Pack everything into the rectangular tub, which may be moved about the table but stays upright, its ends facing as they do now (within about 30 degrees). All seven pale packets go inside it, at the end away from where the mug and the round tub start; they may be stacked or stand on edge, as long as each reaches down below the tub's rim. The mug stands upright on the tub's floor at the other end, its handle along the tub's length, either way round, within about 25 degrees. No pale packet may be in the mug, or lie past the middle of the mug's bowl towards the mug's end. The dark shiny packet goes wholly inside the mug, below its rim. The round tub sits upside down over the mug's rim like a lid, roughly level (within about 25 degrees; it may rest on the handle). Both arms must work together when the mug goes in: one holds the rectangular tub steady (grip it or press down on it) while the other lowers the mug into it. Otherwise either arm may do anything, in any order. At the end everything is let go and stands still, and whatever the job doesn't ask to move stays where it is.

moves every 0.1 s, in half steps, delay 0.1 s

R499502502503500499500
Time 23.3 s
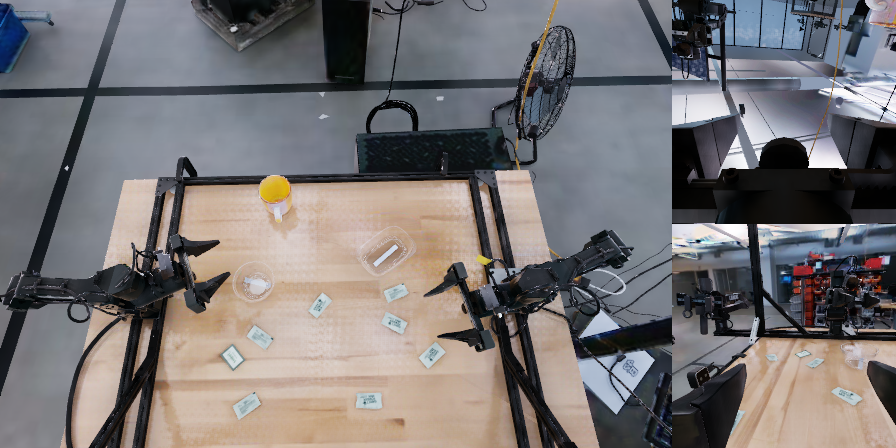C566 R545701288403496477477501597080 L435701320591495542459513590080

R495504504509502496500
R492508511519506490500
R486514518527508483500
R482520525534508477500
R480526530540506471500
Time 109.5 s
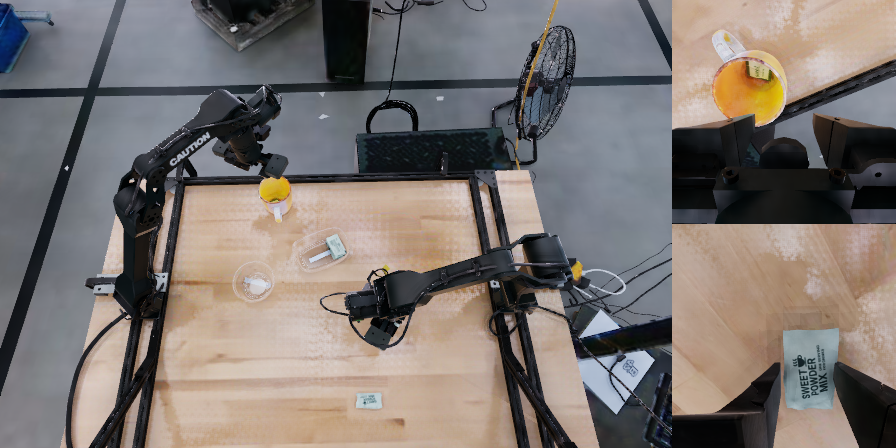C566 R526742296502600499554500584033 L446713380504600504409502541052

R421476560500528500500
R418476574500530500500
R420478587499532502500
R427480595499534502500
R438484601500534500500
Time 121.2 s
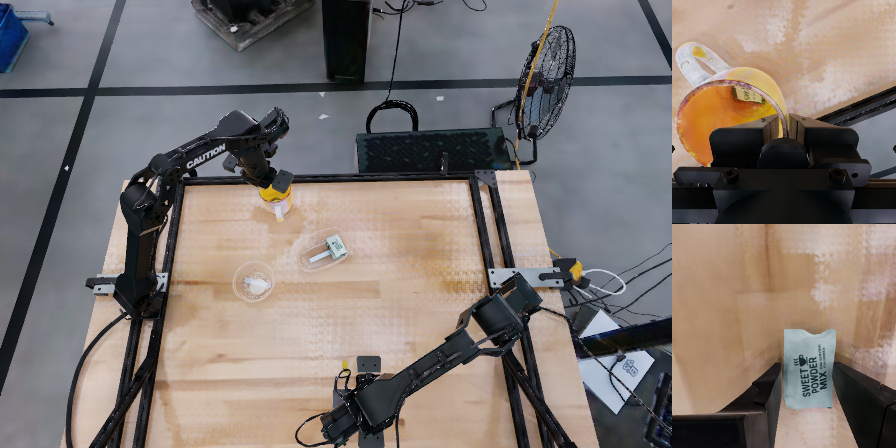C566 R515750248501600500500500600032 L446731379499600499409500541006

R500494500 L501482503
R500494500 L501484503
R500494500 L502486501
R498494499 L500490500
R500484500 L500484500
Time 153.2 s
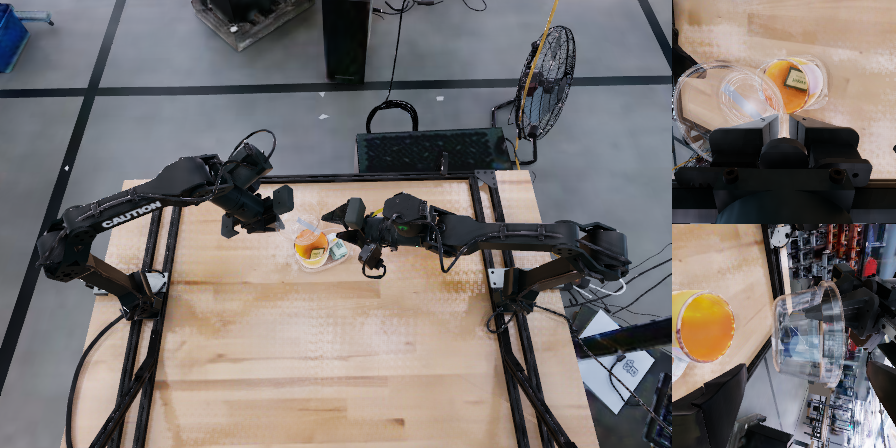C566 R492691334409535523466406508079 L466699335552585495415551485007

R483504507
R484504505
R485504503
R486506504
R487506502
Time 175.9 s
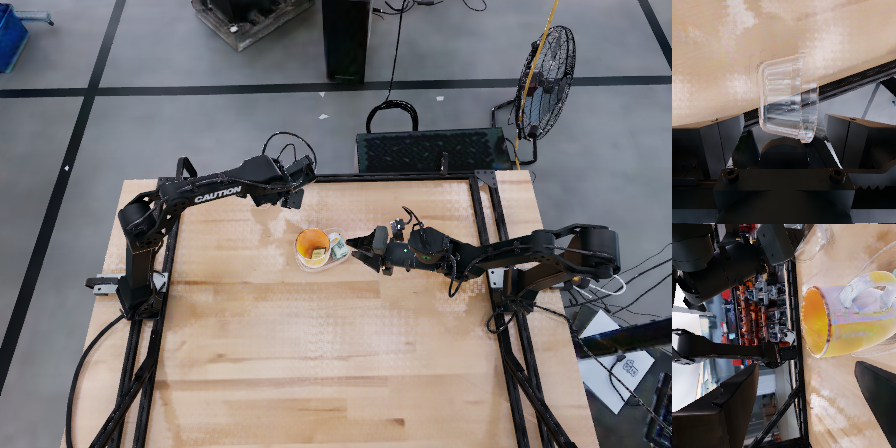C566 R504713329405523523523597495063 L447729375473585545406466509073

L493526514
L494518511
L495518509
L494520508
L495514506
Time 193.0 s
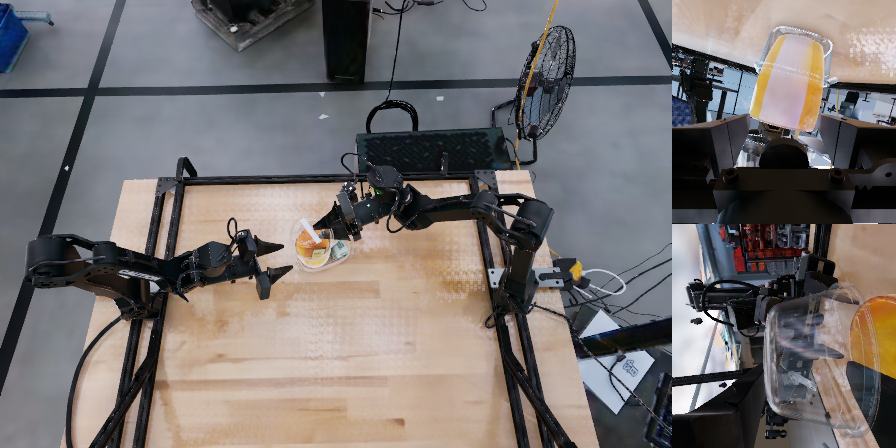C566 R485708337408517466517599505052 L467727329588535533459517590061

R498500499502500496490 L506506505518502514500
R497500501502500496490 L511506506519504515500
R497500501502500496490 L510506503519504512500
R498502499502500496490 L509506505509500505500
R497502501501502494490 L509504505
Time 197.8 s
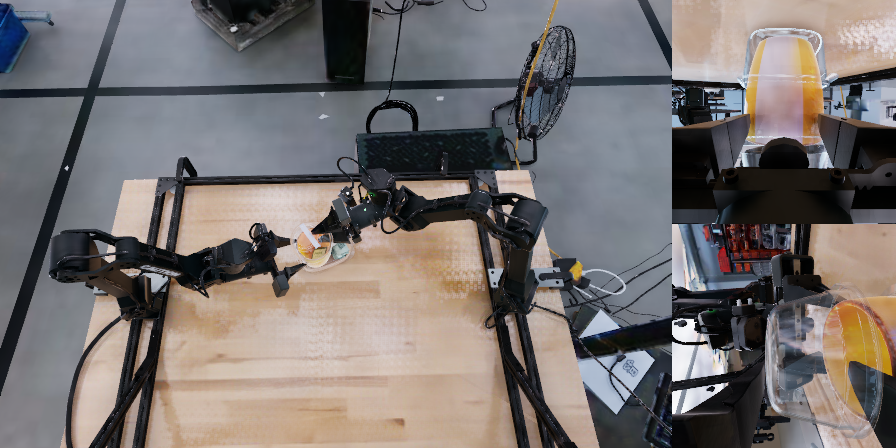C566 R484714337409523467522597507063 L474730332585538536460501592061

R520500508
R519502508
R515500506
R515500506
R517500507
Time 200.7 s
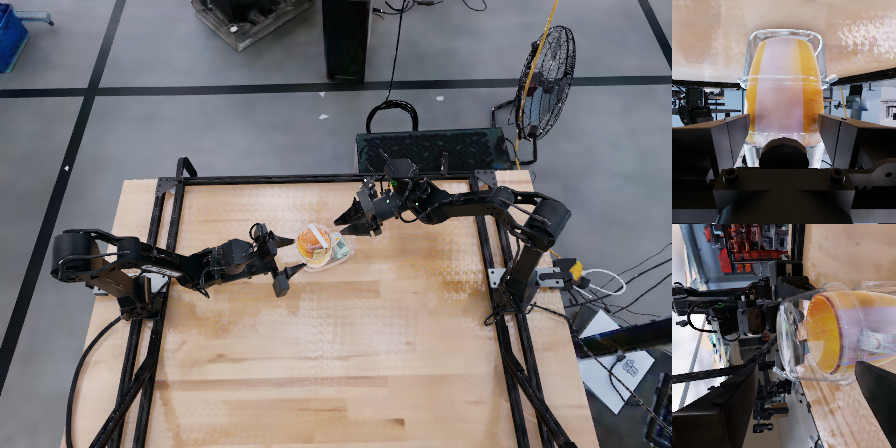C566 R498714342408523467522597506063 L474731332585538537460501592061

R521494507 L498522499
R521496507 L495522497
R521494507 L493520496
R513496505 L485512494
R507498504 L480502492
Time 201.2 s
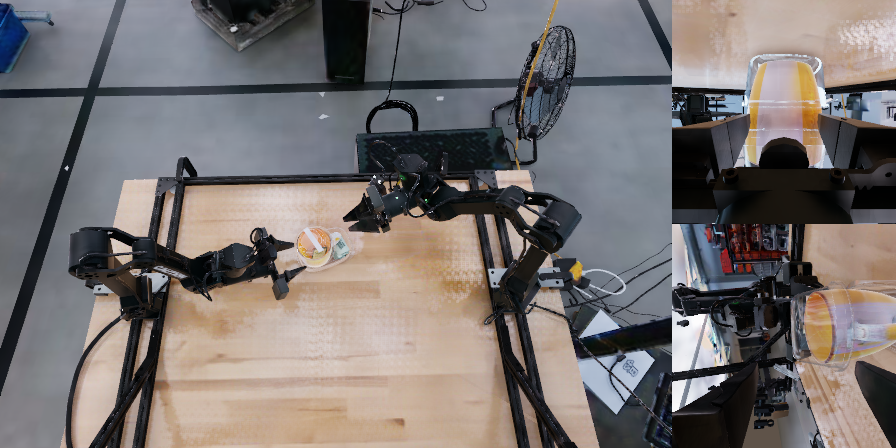C566 R503713344408522467522597506063 L473736332585538536460501592061

R504500500 L478498491
R504498500 L480500492
R504498500501500498500 L485500494
R504498502 L487498495
L487496495
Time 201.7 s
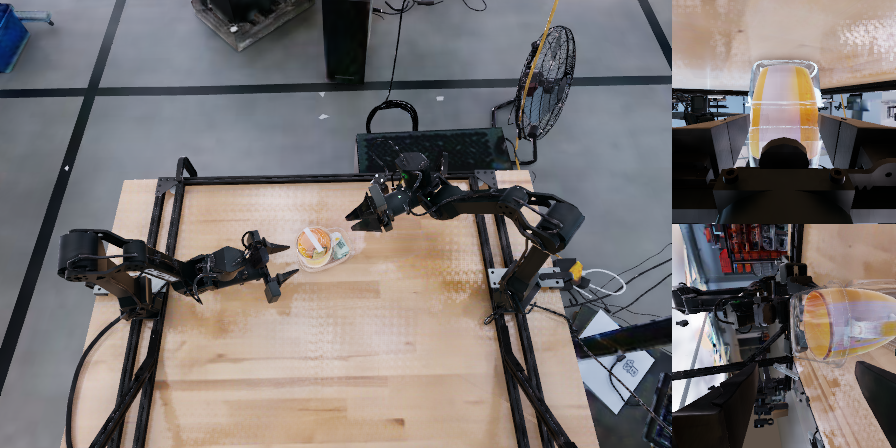C566 R504713344409523467523597506063 L468735330585538536461501592061

R502498501 L488496493
L488496496
L491496495
R502500501 L490496497
L491498495
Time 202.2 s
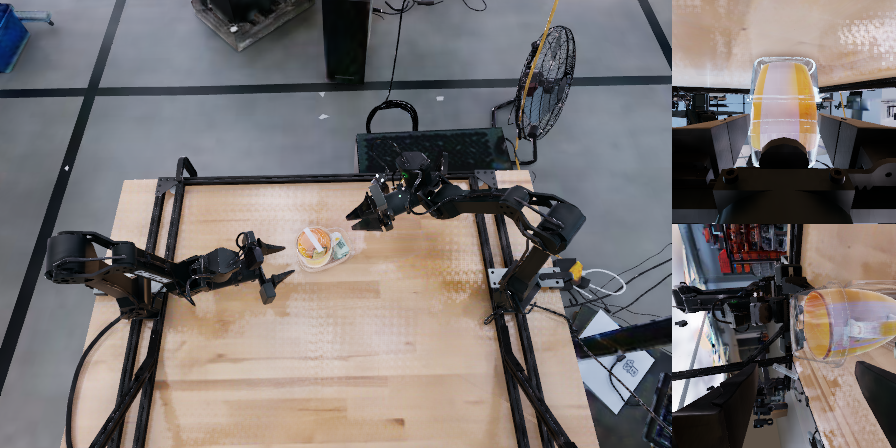C566 R504713344409523467522597506063 L466734329585538536461501592061

L491498495
R503498499 L490498497
L490498497
L491498495
L493496496
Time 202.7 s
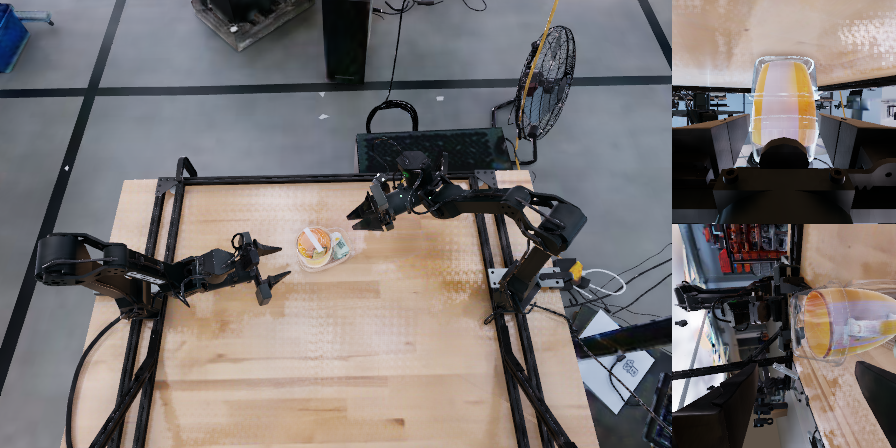C566 R505712344409523467522597506063 L464733328585538536461501592061

R502500501 L493496496
L491498495
L490498497
L492498498
hold
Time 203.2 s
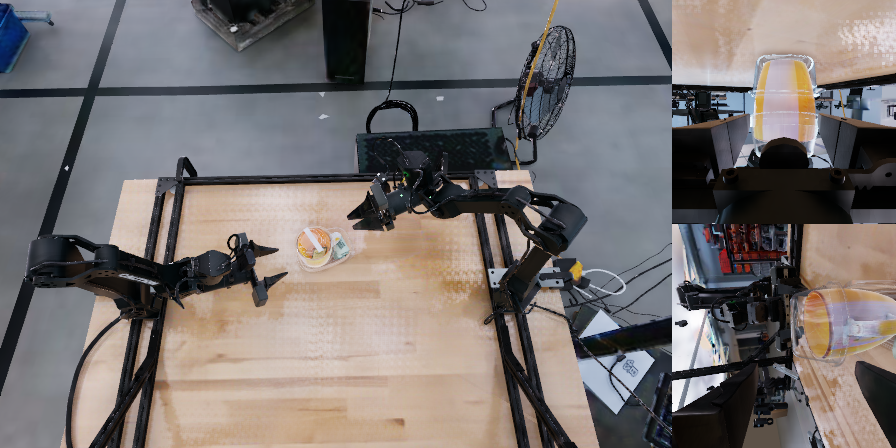C566 R505712344409523467522597506063 L462732327585538536461501592061

hold
hold
hold
hold
hold
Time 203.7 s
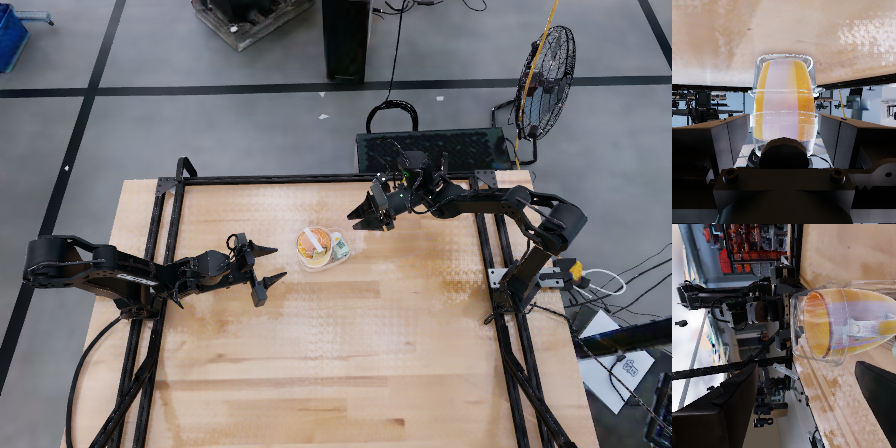C566 R505712344409523467522597506063 L462732327585538536461501592061

hold
hold
hold
hold
hold
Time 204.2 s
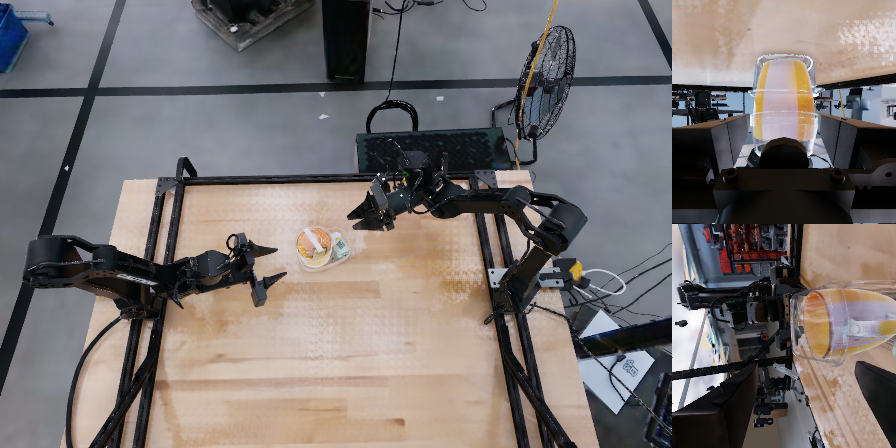C566 R505712344409523467522597506063 L462732327585538536461501592061

hold
hold
hold
hold
hold
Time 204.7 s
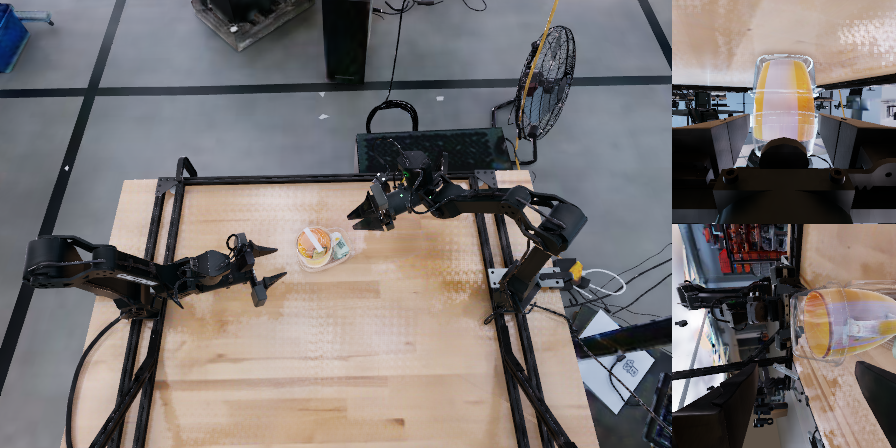C566 R505712344409523467522597506063 L462732327585538536461501592061

done
